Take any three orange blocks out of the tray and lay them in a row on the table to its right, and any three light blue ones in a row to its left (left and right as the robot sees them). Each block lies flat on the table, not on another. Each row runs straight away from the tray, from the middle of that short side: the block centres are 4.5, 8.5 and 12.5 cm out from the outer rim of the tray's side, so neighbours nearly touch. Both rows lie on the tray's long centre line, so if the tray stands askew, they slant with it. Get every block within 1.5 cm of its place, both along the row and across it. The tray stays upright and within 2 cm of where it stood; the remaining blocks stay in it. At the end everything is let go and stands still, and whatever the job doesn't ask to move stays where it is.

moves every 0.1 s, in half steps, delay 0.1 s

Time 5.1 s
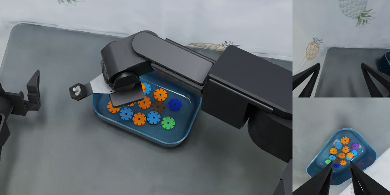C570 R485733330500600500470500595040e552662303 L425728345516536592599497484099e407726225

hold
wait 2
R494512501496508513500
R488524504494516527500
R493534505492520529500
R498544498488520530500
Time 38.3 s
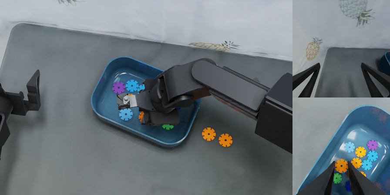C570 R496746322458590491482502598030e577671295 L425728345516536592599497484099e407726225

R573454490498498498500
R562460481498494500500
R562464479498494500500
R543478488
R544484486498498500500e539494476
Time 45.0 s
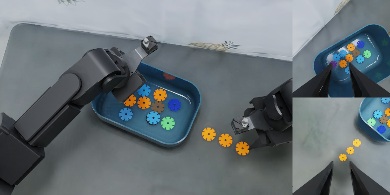C570 R551734305462590479468509594038e614655272 L492736340535590525558500418040e411708284

Re499488504 L502536500
R504502499 L500536502
R499504496 L504530499e501492510
R500504498 L508528497e502490512
R499504496 L504524497
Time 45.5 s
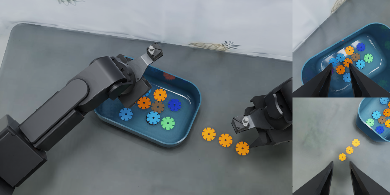C570 R551733306462590479468508594038e614654273 L495742340536590525558500418040e412708284

R499504496 L499514510
L501516510
L503512506
L505506503
L506502501
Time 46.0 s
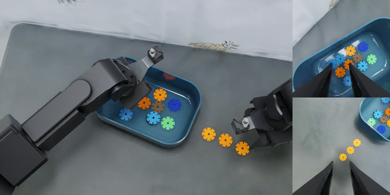C570 R551734305463590479468509594038e614654273 L495746340535590524558499419040e412707285

L506500501
L506500501
L508500501
L504502501
L504500499
L506500499
L506498499
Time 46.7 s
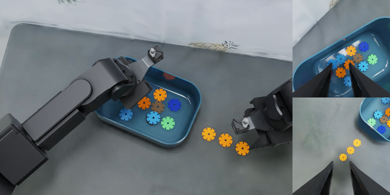C570 R551734305462590479468509594038e614654273 L495746341535591524558500419040e412707285

L506498499e499494506
L504500499
hold
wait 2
L500510502
L503518504498502500500
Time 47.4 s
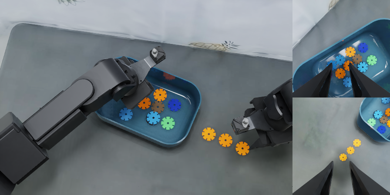C570 R551734305462590479467509594038e614654273 L496746341535590525557500418040e412706286

L503524504
L507520503
L510514503500502498500
L512512502
L510514503498502500500
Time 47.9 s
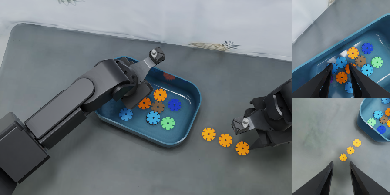C570 R551734305462590479467509594038e614654273 L495751342535590524557499418040e413707286

L510512503
L510506503
L508500501
L508498499
L508498499
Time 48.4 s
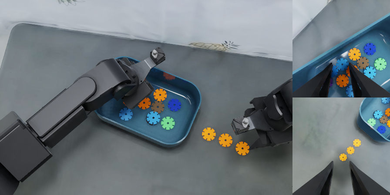C570 R551734305462590479467509594038e614654273 L496753343535591523557499418040e414707287

L508498499
L510498499
L508498499
L504498499
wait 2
L500502500
L502504502
L502510502
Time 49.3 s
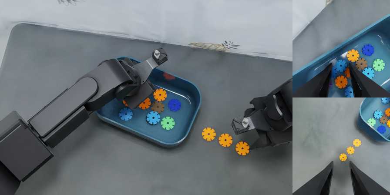C570 R551734305462590479467509594038e614654273 L497752343536591523556499417040e415707287

L504516501
L504516499
L502510498
L498508498
L498508498
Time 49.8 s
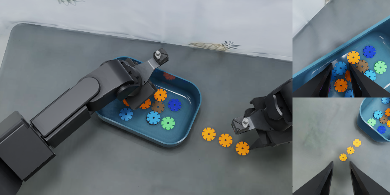C570 R551734305462590479467509594038e614654273 L498754343536590523556498417040e416707287

L498508498
L498508498
L498508498
L498506498
L498506498
L498506498
L498504498
L498504500
hold
L498504498
L498502498
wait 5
L498502498
L498504498
L498504498500500500485
L498504498500500500485
L497504496498500500492
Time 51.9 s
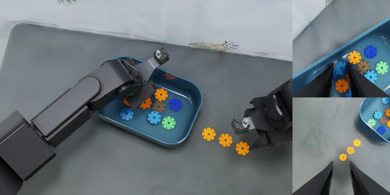C570 R551734305462590479467509594038e614654273 L498754344536590524556499417031e416707287

L497504496
L498504498
L498504498
L487470492500500500506
L476434485
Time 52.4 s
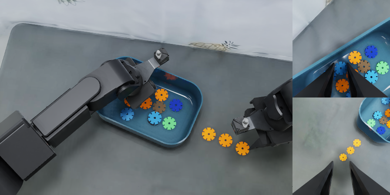C570 R551734305462590479467509594038e614654273 L498754343536591523556499417030e415707287

L483438492
L495450511509502493500
L503468510505500495500
L503470510505500495500
L505470509505500495500
L504470512505500495500
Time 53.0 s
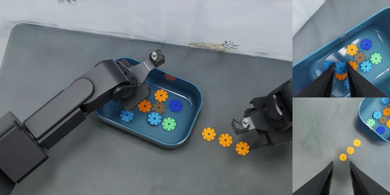C570 R551734305462590479467509594038e614654273 L495750340534592521555498417030e412706286

L501478510505500495500
L499486506
L497490505
L499494504
L499498504
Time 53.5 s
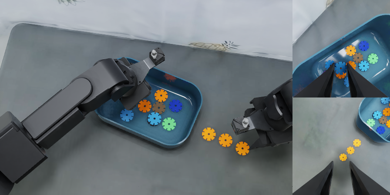C570 R551734305462590479467509594038e614654273 L495747340536591522555499417030e411706286

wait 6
L478478499498502500500
L458454500498506498500
L441438509502506498500
L442440506500506500500
L444454506500508498500
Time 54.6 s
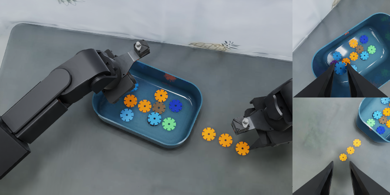C570 R551734305462590479467509594038e614654273 L486739341537591519553496415030e404701286

L443464512502508498500e448448503
L457482512e463456507
L452496515499504504500
L455508509494510499500
L454514517
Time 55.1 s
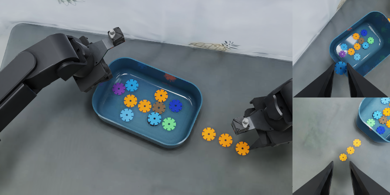C570 R551734305462590479467509594038e614654273 L475730344542589517546495411030e393691286

L443534524495496505500
L452548519494504501500
L458542514494498503500
L467554509493496505500
L488564500494504503500
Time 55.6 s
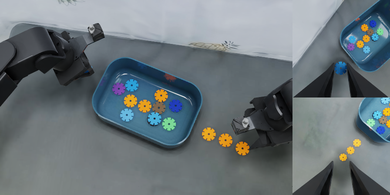C570 R551734305462590479467509594038e614654273 L465735348543589515544495410030e390688285

L490568497492502503500
L499562494492502501500
L509556493494504501500
L514554488492504501500
L514550486494504501500
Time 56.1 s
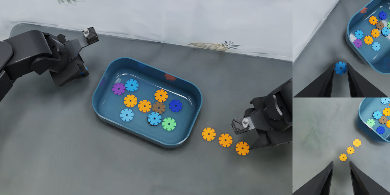C570 R551734305462590479467509594038e614654273 L461744351543589514542494409030e391688286

L514546486494502501500
L512542482492502501500
L514542482492504501500
L514542484494502503500
L514542484
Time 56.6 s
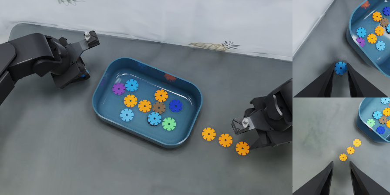C570 R551734305462590479467509594038e614654273 L461748351543589514541494409030e392690286

L518538481494502501500
L514534482494502501500
L514528482494502501500
L514526482494502501500
L514526484494504501500
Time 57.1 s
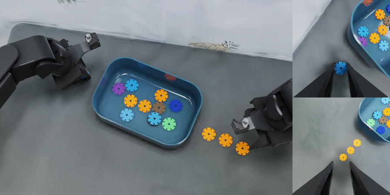C570 R551734305462590479467509594038e614654273 L461750351543589514542494409030e393690286

L514526484494504501500
L510520486
L505510493
L502504498
hold
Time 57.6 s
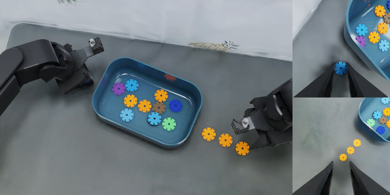C570 R551734305462590479467509594038e614654273 L463753349542590511541492409030e394691287

hold
hold
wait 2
L500498500500500500514
L500498500500500500512
L500498502500500500507
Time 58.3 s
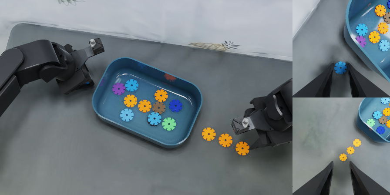C570 R551734305462590479467509594038e614654273 L463753349542590511540492409037e394692287

hold
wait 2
L500482500
L500464500
L490440497499488506500
L476418499498478516500
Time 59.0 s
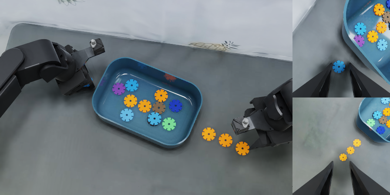C570 R551734305462590479467509594038e614654273 L463752348539592508543490410040e394691286

L477406491499476518500
L486406486498476516500
L524422472498480514500
L546440465496478515500e514482526
L569464460496480515500e534486540
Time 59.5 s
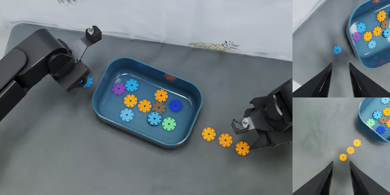C570 R551734305462590479467509594038e614654273 L459738343518598507568493427040e392689287

L584478454492486515500
L564486467495498505500
L553486472495496507500e534456552
L546490469490478514500e546430570
L537486478496494513500
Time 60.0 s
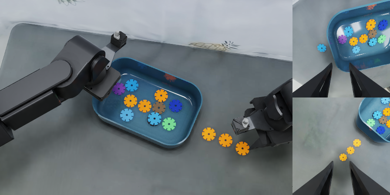C570 R551734305462590479467509594038e614654273 L472736335505600499582495443040e402684297

L552496470495496507500
L553510462489482508500
L550508467491490507500e556476536
L536512487506492501500e535488519
L514524498516486498500
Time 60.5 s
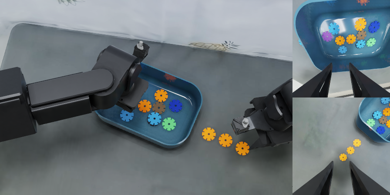C570 R551734305462590479467509594038e614654273 L484738328499600493589498454040e414678307

L508528487510490497500
L513530476
L512522484e507488509
L505518493e508476513
L497508505505504503500
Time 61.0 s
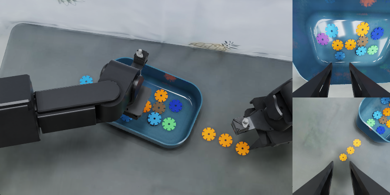C570 R551734305462590479467509594038e614654273 L486746326501600498592498460040e416680307

L501504508
L501510504
L498514502e505490505
L498514500e505488507
L496504503
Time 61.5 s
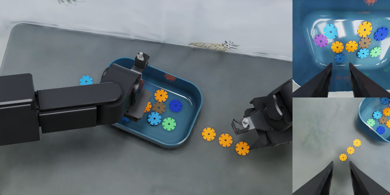C570 R551734305462590479467509594038e614654273 L486749326501600499591499459040e417678308

L501494510
L503494508
L501494506
L501494506
L501494506
L501496504
hold
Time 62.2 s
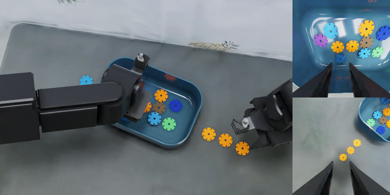C570 R551734305462590479467509594038e614654273 L486749326500600499591499459040e418678309

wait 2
L500506502
L498512502500502500500
L498518500498504500500
L497522496
L497522496500502502500
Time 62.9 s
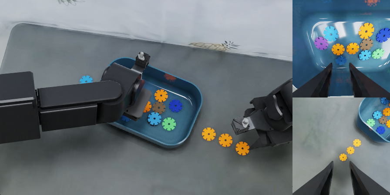C570 R551734305462590479467509594038e614654273 L486750328501600500590499457040e418678309

L499524492
L498520488
L497514490e502500502
L499510492e502498502
L497508490
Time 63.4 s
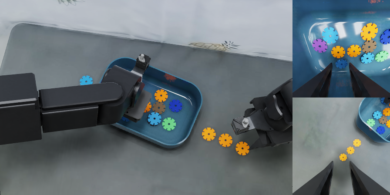C570 R551734305462590479467509594038e614654273 L486753327500600501590500456040e418678308

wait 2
L502504498
L499506496
L499512496
L499516496
L497518496
L499516492
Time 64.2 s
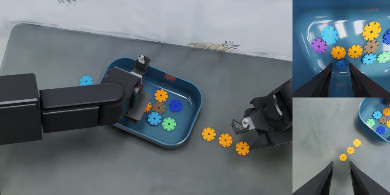C570 R551734305462590479467509594038e614654273 L486754328500600501590500457040e419678308

L499510492
L499506494
L499506494
L499506494
L499506494
L499506494
L499504496
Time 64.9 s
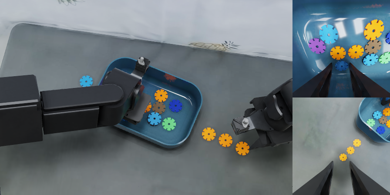C570 R551734305462590479467509594038e614654273 L485755327500600501590500457040e419679308

L499504496
L499504496
L499504496
L499504496
L499504496
L499504496
L499504496
L499504496
L499504496
L499504496
L499506496
L499504496498502500485
L499504496498502500485
L499504496498500500492
L498502498
L497502496
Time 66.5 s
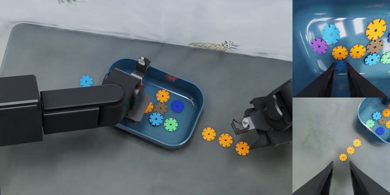C570 R551734305462590479467509594038e614654273 L486755327500600501590500456030e419679308

hold
L498468498498500500506
L498434500
L503440506
L502458514505502495500
L491482507
L491486505
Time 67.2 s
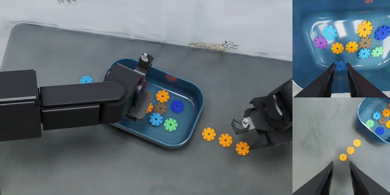C570 R551734305462590479467509594038e614654273 L487749326500600500589500455030e419676310

L489486506
L489486506
L493490507
L499492506
L503492506
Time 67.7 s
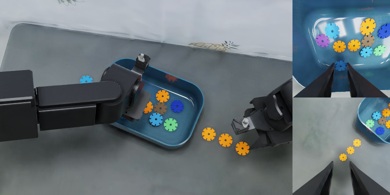C570 R551734305462590479467509594038e614654273 L485748326500600499590500456030e418676309

L501492506
L501494504
hold
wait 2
L482474513502510502500
L465448525503520504500
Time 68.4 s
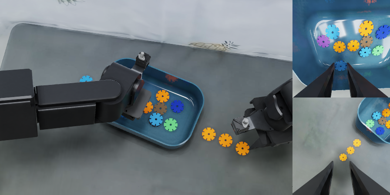C570 R551734305462590479467509594038e614654273 L485747327501600499589499454030e416674309

L447438540505520505500
L445448536503520506500
L442468531501520506500e463438497
L438478535503518506500e465440495
L450490531503510508500
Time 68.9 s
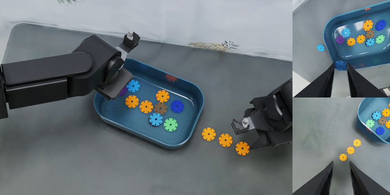C570 R551734305462590479467509594038e614654273 L475732335500600501578501437030e407660309

L446510534501508506500
L441524539501514506500
L439520539503504508500
L439530541503504508500
L447546540503514506500e500494500
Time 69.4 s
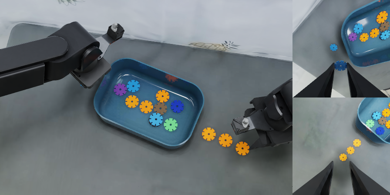C570 R551734305462590479467509594038e614654273 L465733342499600503568503427030e401654307

L448544532501506508500e502496502
L444548530501504510500
L454550531505510507500
L453554523501506508500
L465556511499506508500
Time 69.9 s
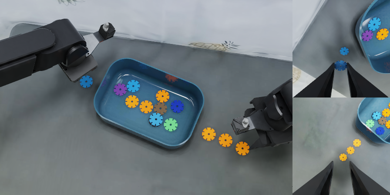C570 R551734305462590479467509594038e614654273 L457740349499600507559506419030e401654307

L471554508499506508500
L478550503497504507500
L486542504499504506500
L494538501499506504500
L500536498499506504500
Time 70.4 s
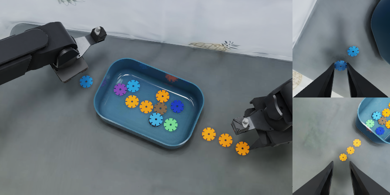C570 R551734305462590479467509594038e614654273 L452748352498600508555508417030e401656307

L496536499499504506500
L499536496499504504500
L501536496
L501532494499502504500
L501526494499502506500
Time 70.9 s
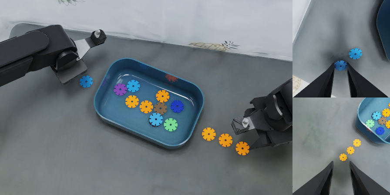C570 R551734305462590479467509594038e614654273 L451751352498600508554508416030e403658308

L503522493497502505500
L505520495
L503520495
L503520495
L503516493
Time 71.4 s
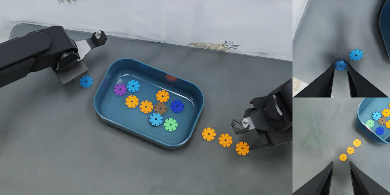C570 R551734305462590479467509594038e614654273 L451753352497600508553508416030e403659308

L500508498
hold
hold
hold
hold
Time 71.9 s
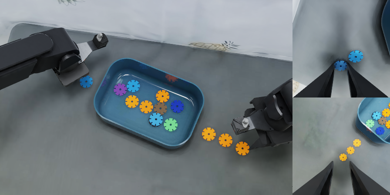C570 R551734305462590479467509594038e614654273 L452754352497600507553508416030e404659308

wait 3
L500500500500500502514
L500500500500500502512
L502500498500502500507
hold
hold
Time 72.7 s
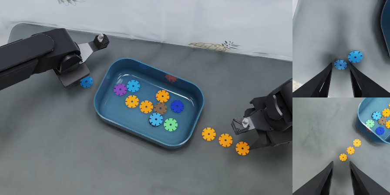C570 R551734305462590479467509594038e614654273 L452754352496600507553508415041e404659308

hold
L500480500
L500462500
L514438496503492492500
L524414497506482485500
L535410489506482483500
L551414487508484483500
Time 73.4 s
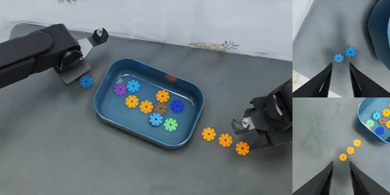C570 R551734305462590479467509594038e614654273 L454745350497600507560507420041e402656307

L568434480508486483500
L574452477506488485500e500512498
L554468482503494490500e502516500
L568486480504496487500
L577494477504490487500
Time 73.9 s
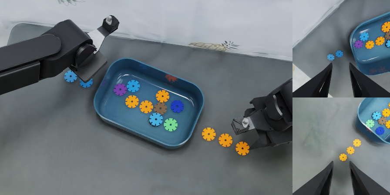C570 R551734305462590479467509594038e614654273 L465734348505599513572506431041e400656307

L572492478502498488500
L574494477504498487500
L572498484506486487500
L566500478503494490500
L560512481503498490500
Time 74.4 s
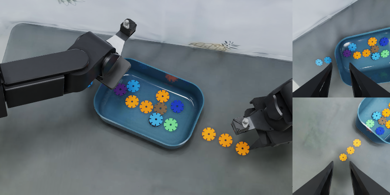C570 R551734305462590479467509594038e614654273 L479736344509598518580503440041e407662309

L542522498505492489500
L538530497503492492500e521548495
L525516503503494493500e516534496
L513514508499496494500
L502512516
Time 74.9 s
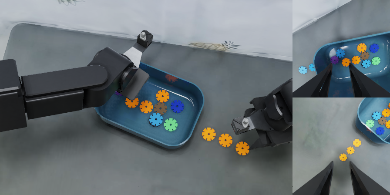C570 R551734305462590479467509594038e614654273 L488742342514597521582500443041e413670309

L504516512
L507514507
L509512507
L507512507
L505512507
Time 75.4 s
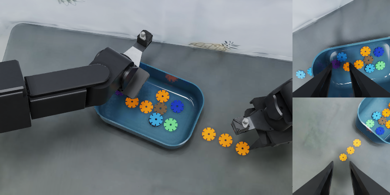C570 R551734305462590479467509594038e614654273 L488746344514597521583500444041e414672309

L505512507
L503506506
L505502503
L505498503
L505498503
